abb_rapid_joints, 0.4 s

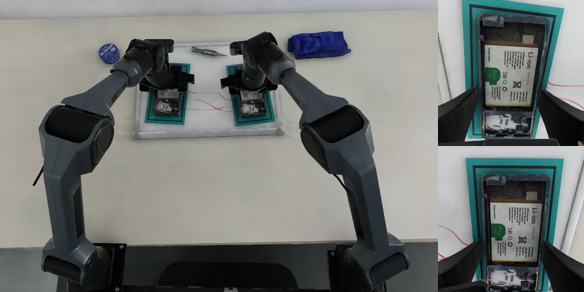R joints 28 139 -113 -2 63 19, 451 -75 26, 10 0 -100, 12 -99 1, 73. L joints -17 132 -96 0 53 -21, 453 155 27, 9 -1 -100, -2 -100 1, 73. Camera -2 1 847, 33 1 -94, 1 -100 -1
T_ROB_R: MoveAbsJ [27.7,139.5,-113.3,-2.0,63.1,19.3], vmax, fine, tool0;
T_ROB_R: g_MoveTo 73.0;
T_ROB_L: MoveAbsJ [-17.4,131.7,-96.1,-0.3,52.5,-21.0], vmax, fine, tool0;
T_ROB_L: g_MoveTo 73.0;

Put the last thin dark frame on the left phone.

T_ROB_R: g_MoveTo 86.2;
T_ROB_L: MoveAbsJ [-17.6,131.4,-95.2,0.2,51.7,-21.4], vmax, fine, tool0;
T_ROB_L: g_MoveTo 86.1;
